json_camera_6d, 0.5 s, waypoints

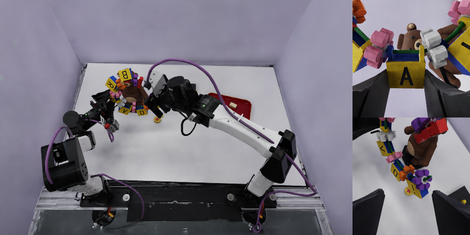R -81 -69 806, -73 -26 63, 51 -82 25, 64. L -271 -89 901, 74 -61 29, 19 60 78, 43. Camera 949, 0 -52 -86
{"right": {"position": [-0.081, -0.069, 0.806], "rotation": [-0.454, -0.506, -0.733, 0.512, -0.822, 0.250], "gripper": 0.064}, "left": {"position": [-0.271, -0.089, 0.901], "rotation": [0.646, 0.518, -0.560, 0.193, 0.599, 0.777], "gripper": 0.043}}

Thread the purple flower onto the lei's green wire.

{"right": {"position": [-0.113, -0.064, 0.776], "rotation": [-0.818, -0.118, -0.564, 0.461, -0.720, -0.518], "gripper": 0.066}, "left": {"position": [-0.272, -0.089, 0.901], "rotation": [0.647, 0.517, -0.561, 0.194, 0.600, 0.776], "gripper": 0.000}}
